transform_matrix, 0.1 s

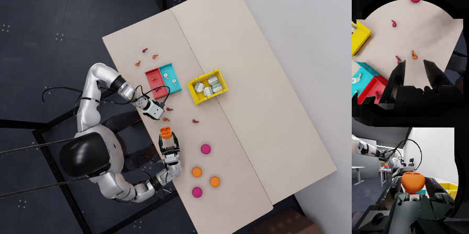R 254 -46 160, 18 95 25, 98 -20 4, 49. L 262 56 66, 37 -52 -77, -84 -53 -4, 40. Camera 290 -60 1077, 3 8 -100, 92 -40 0
right matrix: -0.091 0.979 0.182 0.254 -0.242 -0.199 0.950 -0.046 0.966 0.042 0.255 0.160; gripper: 0.049
left matrix: 0.389 -0.844 0.369 0.262 -0.664 -0.534 -0.523 0.056 0.638 -0.042 -0.769 0.066; gripper: 0.040

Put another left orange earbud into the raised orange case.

right matrix: -0.098 0.976 0.194 0.255 -0.248 -0.212 0.945 -0.049 0.964 0.045 0.263 0.164; gripper: 0.006
left matrix: 0.413 -0.820 0.397 0.260 -0.615 -0.573 -0.542 0.050 0.672 -0.020 -0.740 0.057
